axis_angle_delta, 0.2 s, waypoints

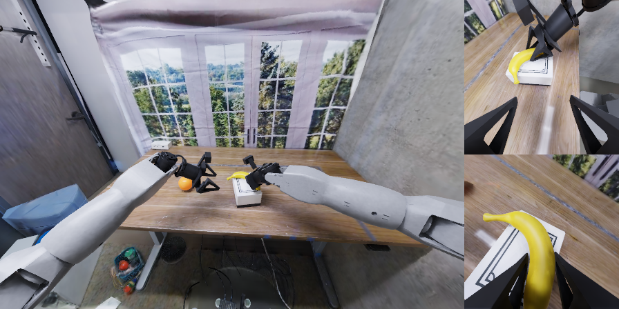R 714 -34 101, 68 25 -69, 51 -83 20, 44. L 636 132 157, 16 -81 -57, -98 -20 0, 89. Base. Camera 153 62 574, 86 0 -51, 0 -100 0

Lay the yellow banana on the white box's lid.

right position: 0.0 -0.1 0.0; rotation: -0.40 -0.90 -0.15 0.3; gripper: 5.8
left rotation: -0.30 -0.91 -0.30 0.1; gripper: 8.9
base: 0.0 0.0 0.0
